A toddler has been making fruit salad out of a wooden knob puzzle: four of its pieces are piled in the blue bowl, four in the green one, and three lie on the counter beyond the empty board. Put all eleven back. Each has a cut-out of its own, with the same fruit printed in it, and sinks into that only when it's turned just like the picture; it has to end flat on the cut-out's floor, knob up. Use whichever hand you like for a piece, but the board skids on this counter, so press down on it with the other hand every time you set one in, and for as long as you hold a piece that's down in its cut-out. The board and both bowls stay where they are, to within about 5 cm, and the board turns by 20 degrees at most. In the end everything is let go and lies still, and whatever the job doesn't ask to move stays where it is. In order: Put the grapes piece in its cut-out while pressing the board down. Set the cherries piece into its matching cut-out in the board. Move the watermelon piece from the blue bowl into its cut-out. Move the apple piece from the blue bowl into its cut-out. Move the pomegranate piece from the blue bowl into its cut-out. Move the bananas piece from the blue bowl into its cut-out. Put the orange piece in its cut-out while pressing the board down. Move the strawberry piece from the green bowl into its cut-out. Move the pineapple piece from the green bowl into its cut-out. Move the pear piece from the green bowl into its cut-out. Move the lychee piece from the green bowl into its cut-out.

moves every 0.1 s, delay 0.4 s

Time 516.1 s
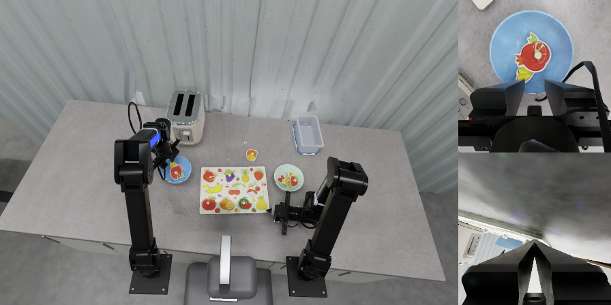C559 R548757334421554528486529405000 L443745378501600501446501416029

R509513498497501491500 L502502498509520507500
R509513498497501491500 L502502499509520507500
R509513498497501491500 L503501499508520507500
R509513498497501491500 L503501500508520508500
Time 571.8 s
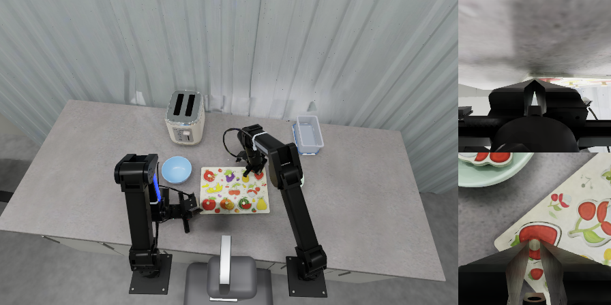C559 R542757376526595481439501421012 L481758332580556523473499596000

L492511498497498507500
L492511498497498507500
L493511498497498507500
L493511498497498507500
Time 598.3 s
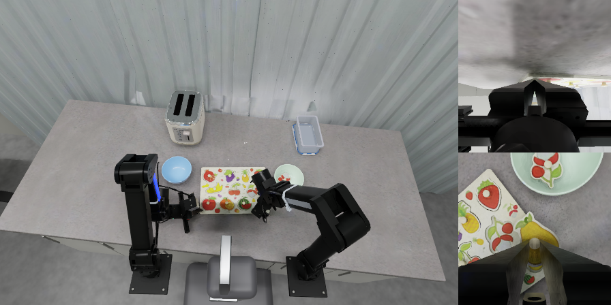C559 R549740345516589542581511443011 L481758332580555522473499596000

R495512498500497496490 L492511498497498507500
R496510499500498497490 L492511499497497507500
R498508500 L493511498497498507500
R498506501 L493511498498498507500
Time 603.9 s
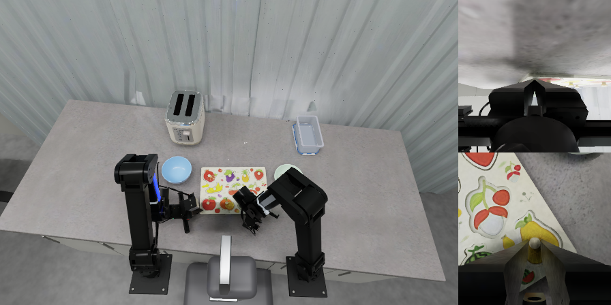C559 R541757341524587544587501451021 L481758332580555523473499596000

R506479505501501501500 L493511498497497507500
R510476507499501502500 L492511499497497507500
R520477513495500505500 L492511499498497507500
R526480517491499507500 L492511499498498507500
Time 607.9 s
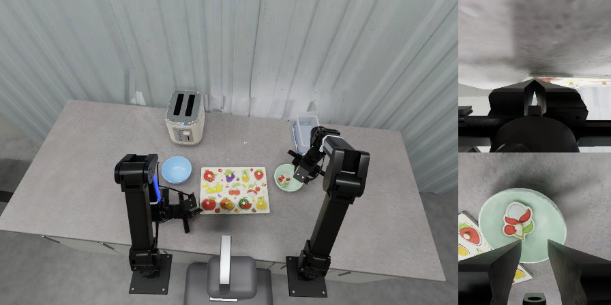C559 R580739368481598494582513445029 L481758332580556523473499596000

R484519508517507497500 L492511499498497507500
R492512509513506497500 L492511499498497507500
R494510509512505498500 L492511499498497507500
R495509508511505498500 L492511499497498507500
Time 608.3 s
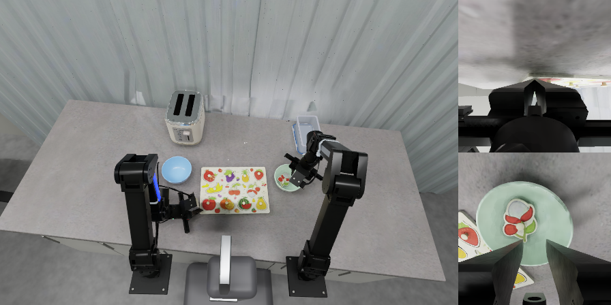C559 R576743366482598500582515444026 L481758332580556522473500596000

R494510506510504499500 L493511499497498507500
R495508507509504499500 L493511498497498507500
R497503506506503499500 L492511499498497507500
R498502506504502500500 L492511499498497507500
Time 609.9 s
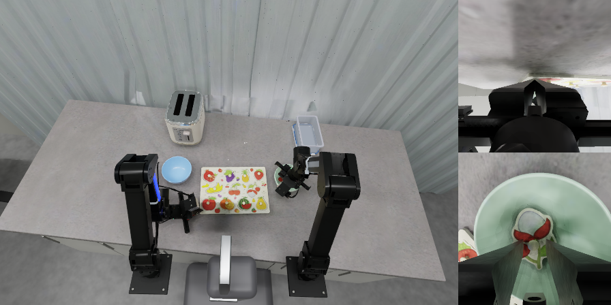C559 R570755369488596524578524442025 L481758332580555523473499596000

L492511499498497508500
L492511499498497508500
R499500500500500500475 L492511499498497508500
R499500500500500500475 L492511499498497507500
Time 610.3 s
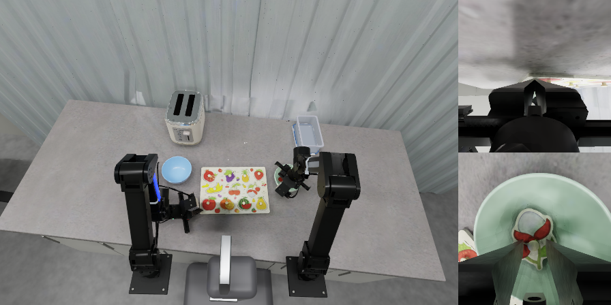C559 R570755369488596524577524441025 L481758332580555522473500596000

R499500500500500500487 L492511499498497507500
R500500500500500500489 L492511499497498507500
R500500500500500500489 L492511499497498507500
R500500500500500500489 L492511499497498507500
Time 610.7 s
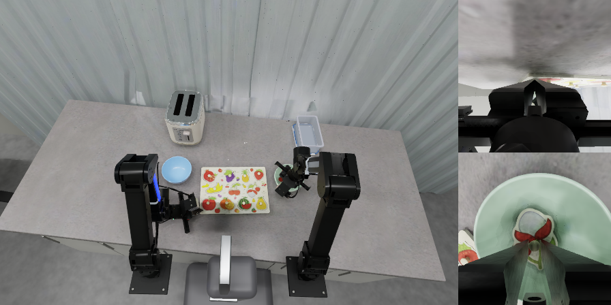C559 R570755369488596524577524441012 L481758332580556523473499596000

L492511499498498507500
L492511498498498507500
R501491500 L493511498498498507500
R502482500 L493511499498497507500
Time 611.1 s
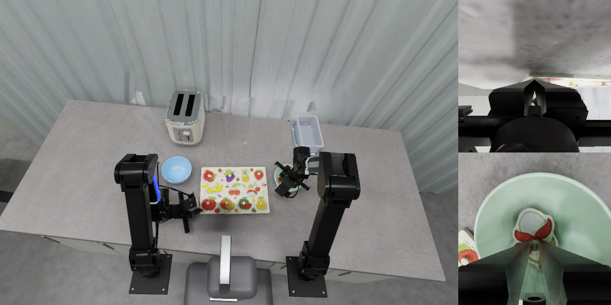C559 R570755369488596524577524441011 L481758332580556522473500596000

R500474499499505502490 L492511499498497507500
R499471500498510503490 L492511499498497507500
R496475499496516504490 L492511499498498507500
R493480497495520505490 L492511499498498507500
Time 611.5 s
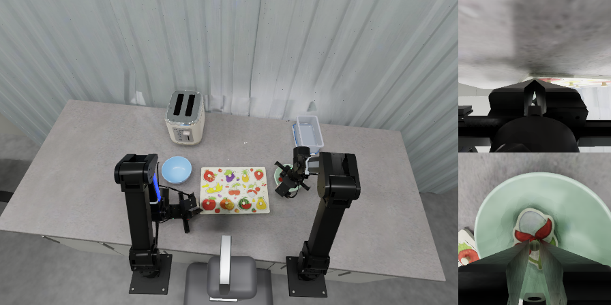C559 R570754368488596524577524441011 L481758332580556522473500596000

R493486497494522505490 L493511498497498507500
R494488498494522505490 L493511498497498507500
R493489499495522505490 L492511499497497507500
R492489499495522504490 L492511499498497507500
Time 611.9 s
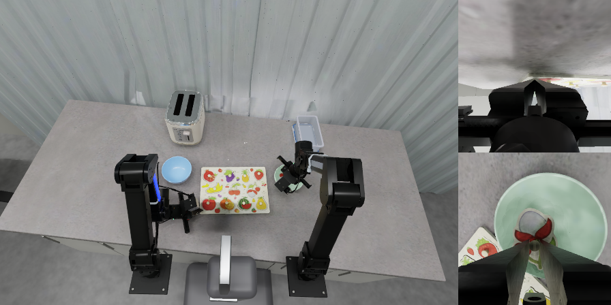C559 R569745368488597522568525431011 L481758332580555523473499596000

R492490499495523504490 L492511499498498507500
R492491499495523504490 L492511499498498507500
R491492499495523504490 L493511498497498507500
R490492499495523504490 L493511498497498507500
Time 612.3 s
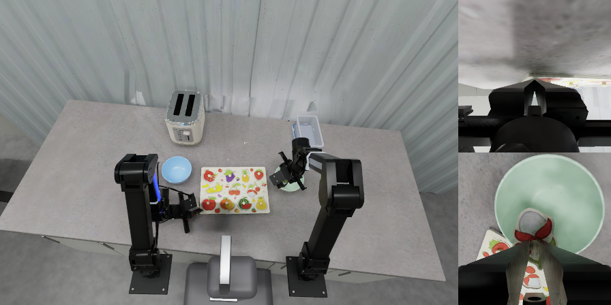C559 R566742367488598518546521414011 L481758332580555522473499596000

R490493499495523503490 L492511499497497507500
R490494499495523503490 L492511499497497508500
R490496499495522503490 L492511499498497507500
R490497499495523503490 L492511499498497507500
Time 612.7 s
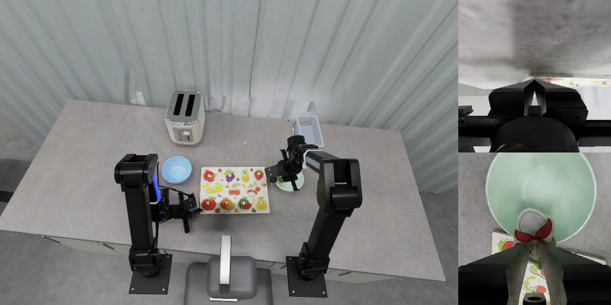C559 R563740366488598514520516403011 L481758332580555522473499596000

R490498499495523502490 L492511499498498507500
R490498500495523502490 L493511499497498507500
R490499500495523502490 L493511498497498507500
R490499499495523502490 L492511498498497507500
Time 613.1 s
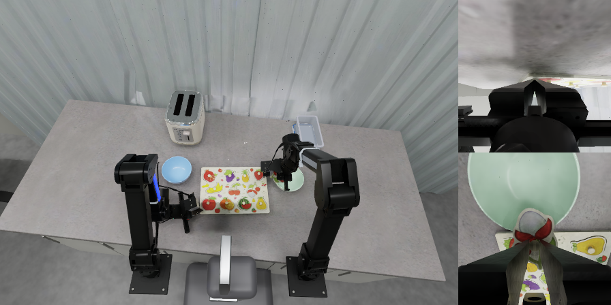C559 R559739364489599510492509401011 L481758332580556523473499596000

R489499499495523502490 L492511499498497508500
R490499500496523501490 L492511499498497507500
R490500500496523501490 L492511499497497507500
R490500500495523501490 L492511499497497507500
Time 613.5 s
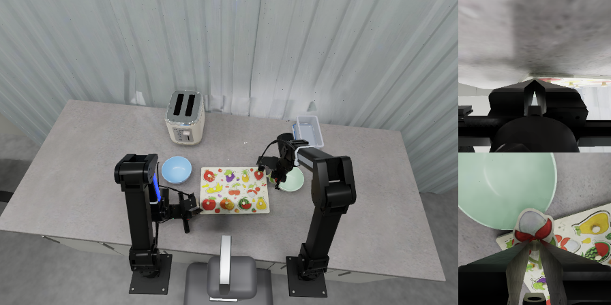C559 R555739363489599505465501406011 L481758332580555522473499596000

R490501501495523501490 L492511499497498507500
R490501501495523501490 L492511499497498507500
R489502500496522501490 L493511498497498507500
R489502500496522501490 L493511498498498507500
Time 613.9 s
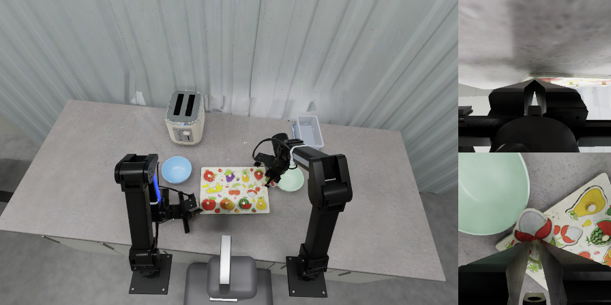C559 R551740362489599502441495420011 L481758332580555523473499596000

R489502500495523500490 L492511499498497507500
R489502501495523500490 L492511499498497507500
R490502500495523500490 L492511499498498507500
R490503500496523500490 L492511499497498507500
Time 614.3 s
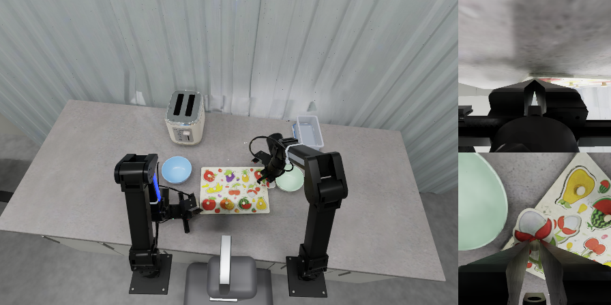C559 R548741361490599498421491439011 L481758332580555522473500596000

R490504501496523499490 L493511499497498507500
R490504501496523499490 L493511498498497508500
R491504501495523499490 L492511499498497508500
R492504501495523499490 L491511499498497508500
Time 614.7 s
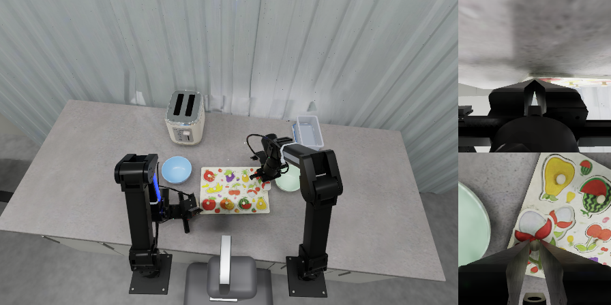C559 R545743360490599494407488464011 L481758332580555522473500596000

R492505501495522498490 L492511499497497507500
R492506501496522498490 L492511499497498507500
R492506501496522497490 L492511499497498507500
R493506501496523497490 L492511498498498507500
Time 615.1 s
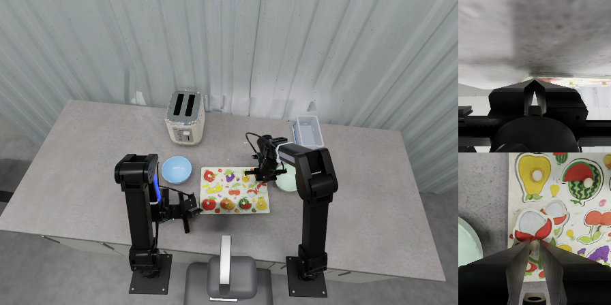C559 R541745359490599490401489492011 L481758332580556523473499596000

R493508501496521497490 L492511498498498507500
R494509500496519497490 L493511499498498507500
R494509501497515497490 L493511499498498507500
R496507502499510498490 L492511498498497507500
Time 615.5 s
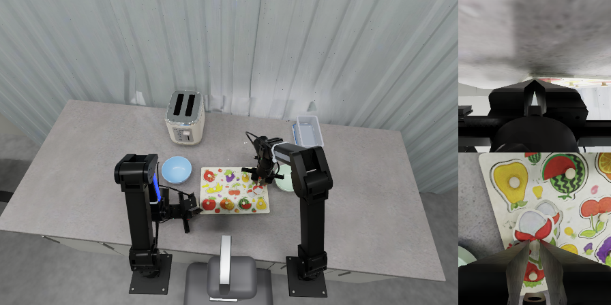C559 R538748358490599486402492519011 L481758332580556522473500596000

R498506503500507499490 L492511499498497507500
R498506503500505499490 L492511499498497507500
R498507502500504499490 L492511499497498507500
R498507502500504499490 L493511499497498507500
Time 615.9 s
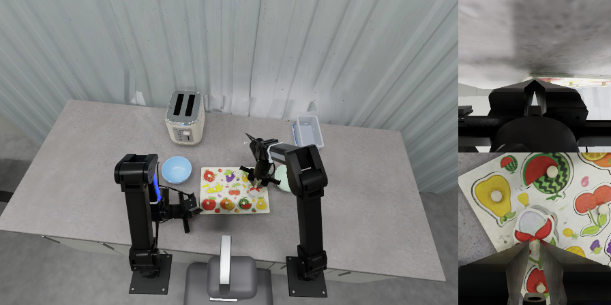C559 R536752357490598483408497540011 L481758332580556522474499596000

R499504503 L493511498497498507500
R501502502 L492511499498497507500
R501500503 L492511499498497507500
R501500502 L492511499498497507500
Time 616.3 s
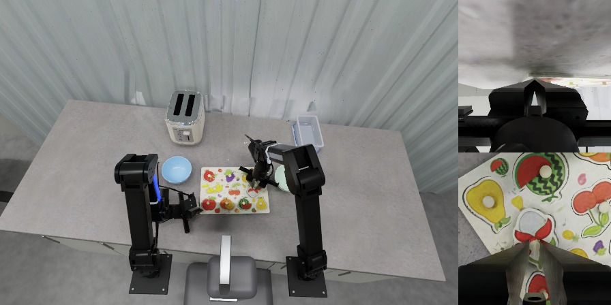C559 R535754357490598482411499546011 L481758332580556522473500596000

R501500502 L492511499498497507500
R501500502 L492511499497498507500
L493511499497498507500
L493511498497498507500
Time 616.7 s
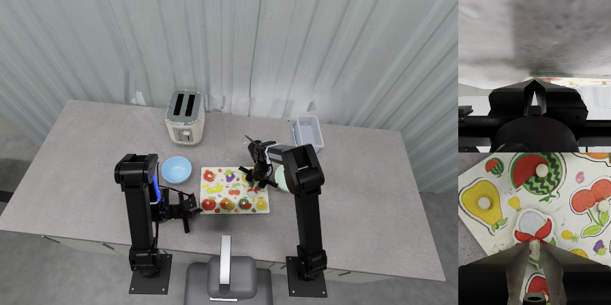C559 R534755357489598483412499547011 L481758332580555522473499596000

L492511499498497508500
L492511499498497508500
L492511499498497508500
L492511499498497507500
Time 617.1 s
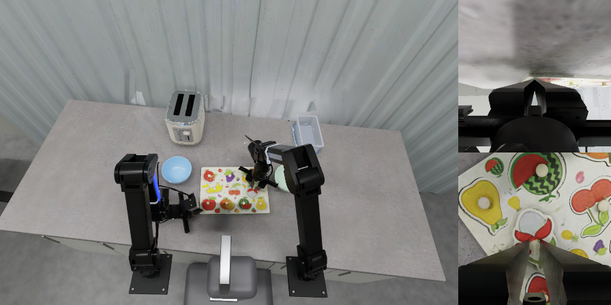C559 R534755357489598483412499547011 L481758332580555522473500596000

L491511499498497507500
R501501501 L492511499497497507500
R501503501 L493511499497498507500
R501504501 L492511499497498507500
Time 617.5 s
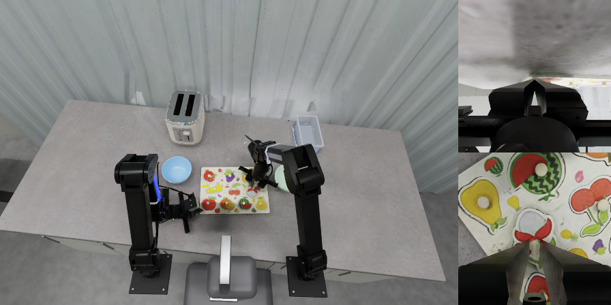C559 R534755357489598483412498547011 L481758332580556523473499596000

R501504501 L492511499497498507500
R502505501 L492511498498498507500
R502506501 L492511498498498507500
R501505500 L493511499498498507500
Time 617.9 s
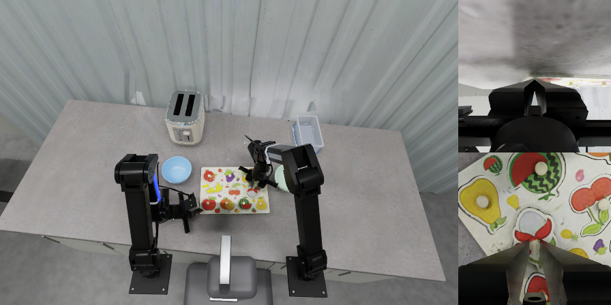C559 R534756357489598483412499547011 L481758332580556522473500596000

R501502499 L492511499498497507500
L492511499498497507500
R501502499 L492511499498497507500
R501502499 L492511499498498507500
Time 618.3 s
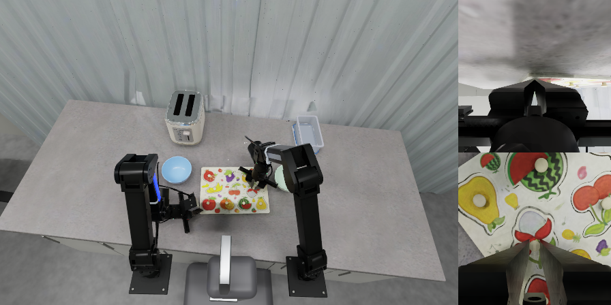C559 R535757358489598483412499547011 L481758332580556522474500596000

R501501499 L492511499498498507500
L493511499497498507500
L493511499497497507500
L492511499498497507500
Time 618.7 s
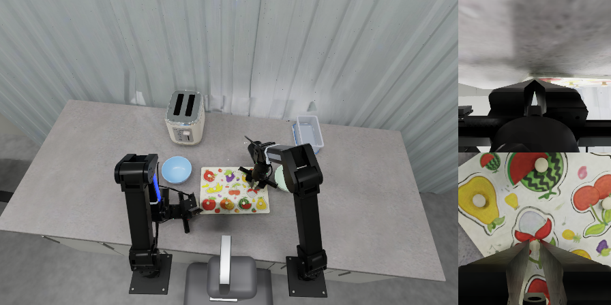C559 R535757358489598483412499547011 L481758332580555522473499596000

L492511499498497508500
L492511499498498507500
L492511499497497507500
R501500500500500499519 L492511499498498507500
R500499500500500499519 L492511498498498507500
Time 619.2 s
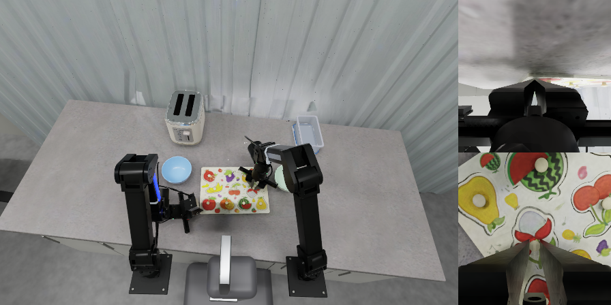C559 R535757358489598483412499547011 L481758332580555522473499596000

R500498500500500500516 L492511498497498507500
R501496500 L492511499497497507500
R501490500 L492511498497497507500
R500484500 L492511499498497507500
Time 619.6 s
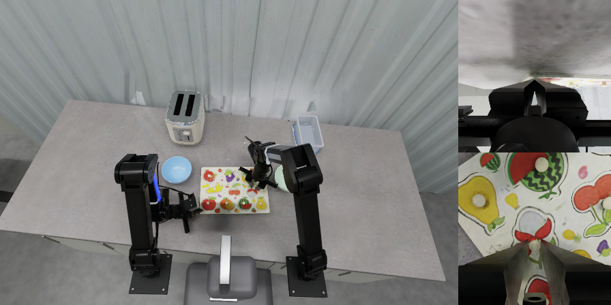C559 R535758358489598483412498547020 L481758332580555522473499596000

R504475499 L496504500499499504500
R508470500 L500497500500500500500
R524467497501500499500 L499486500
R538468493501500498500 L497475500
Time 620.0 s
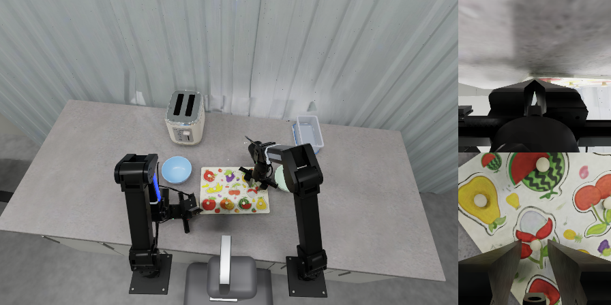C559 R535757357490598483412499548029 L481758332580555522473500596000

R543474492502500498500 L491471499
R539479493 L485474497500501497500
R534483493 L484475495500502496500
R521487496 L492480495501503496500
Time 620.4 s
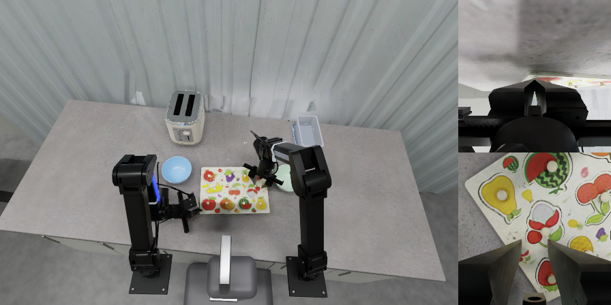C559 R541748357490598484412499548029 L480756332578558523472500596000

R518488497502498500500 L497484496501503496500
R517489497 L498486499501502496500
R520488498502499500500 L497485501502501495500
R517490498 L499486500502501495500
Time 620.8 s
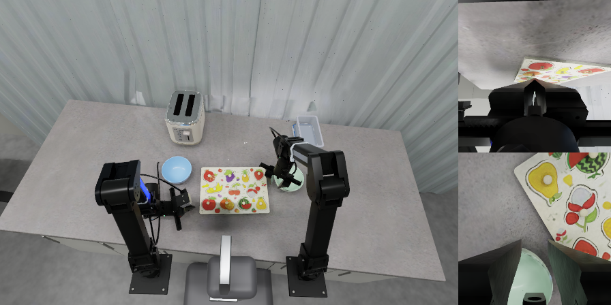C559 R556741354491598485413500549029 L473748332577559523471500596000

R512490498502499500500 L500487500502501495500
R507492499 L501490502503501496500
R505492500 L503491503503501496500
R505493500 L504492503503501496500
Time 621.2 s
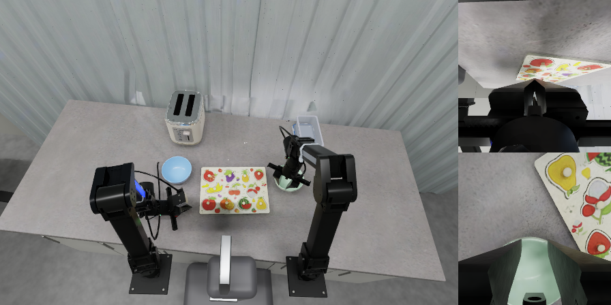C559 R563739353492599486412499548029 L470745331577560522472501596000

R506492500 L504493503503500496500
R506492500 L504493503502500496500
R506492500 L503492504503500496500
R506492500 L502494503502500497500
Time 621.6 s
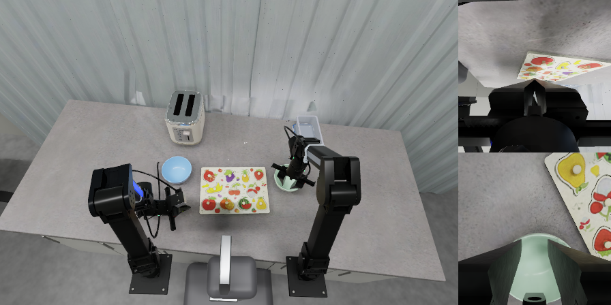C559 R566738353492599487412499548029 L470744330578560521473501596000

R503493500 L502497501
R500494501
R498495501
R498495501
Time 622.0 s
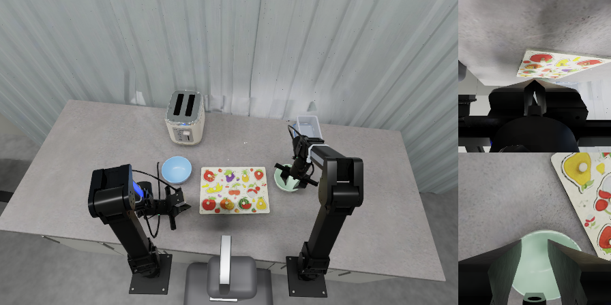C559 R569737352492599487412499548029 L470743331579557522473500596000

R498495501
R498495502
R498496501
R499497501
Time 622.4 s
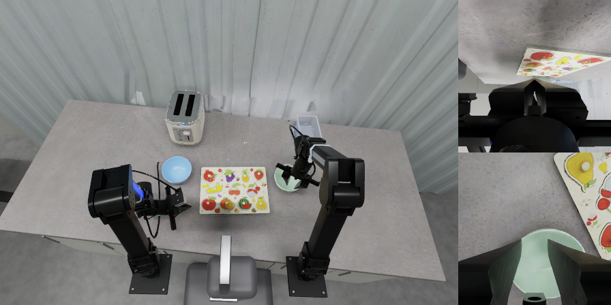C559 R570736352492599487412499547029 L471742330579556522473500596000

R499498502
hold
hold
hold
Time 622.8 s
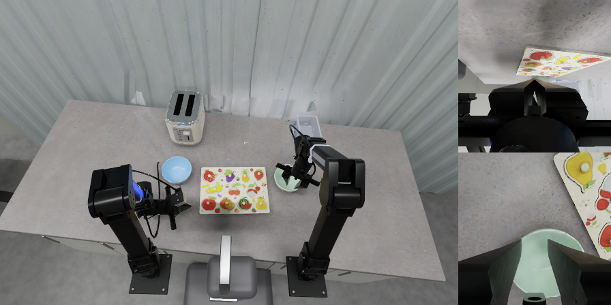C559 R570736352492599487412499547029 L471742331579556522473500596000

hold
hold
hold
hold
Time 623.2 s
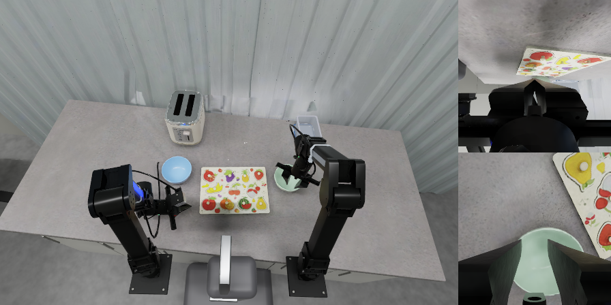C559 R570735352492599487412499547029 L471742331579556522473500596000

hold
hold
hold
hold
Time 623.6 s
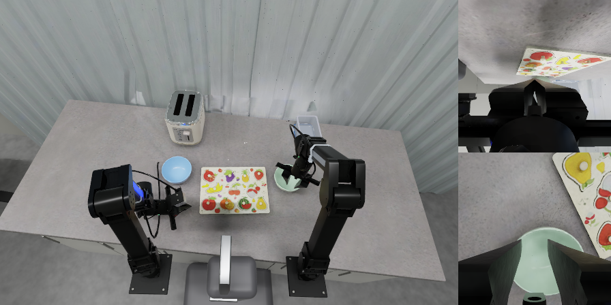C559 R570735352492599488412499547029 L471742331579556522473500596000

hold
hold
hold
